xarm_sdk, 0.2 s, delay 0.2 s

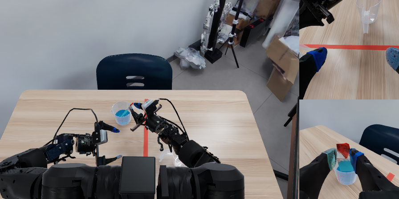R 434 57 182, 69 73 -2, 73 -69 1, 18. L 272 100 159, 24 -89 -38, -96 -16 -23, 91. Camera -161 -9 944, 64 0 -77, 1 -100 1
right.set_servo_cartesian([433.8, 56.8, 182.3, 151.6, -88.7, 75.0])
right.set_gripper_position(171)
left.set_servo_cartesian([272.0, 100.1, 158.8, -148.5, -63.4, -109.5])
left.set_gripper_position(850)

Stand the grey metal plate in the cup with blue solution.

right.set_servo_cartesian([433.7, 56.8, 182.2, 152.0, -88.6, 74.5])
right.set_gripper_position(447)
left.set_servo_cartesian([272.1, 100.1, 158.9, -148.5, -63.3, -109.5])
